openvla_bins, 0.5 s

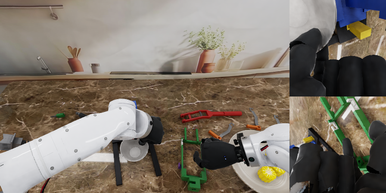R 215 200 590, 3 52 86, 99 12 -11, 41, tips -4 -122 203, 10 -171 195, -25 -133 94, -8 -135 88, 8 -125 80. L 1 179 633, -25 81 53, 69 -24 68, 1, tips 5 146 191, 8 147 180, -23 131 94, -13 128 84, 4 124 76. Camera 625, 0 -69 -73

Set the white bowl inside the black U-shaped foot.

128 128 128 128 128 128 112 128 128 128 128 128 128 128 128 128 128 128 128 128 128 128 129 128 128 128 128 128 36 128 128 128 128 128 128 128 128 128 128 128 128 128 128 128
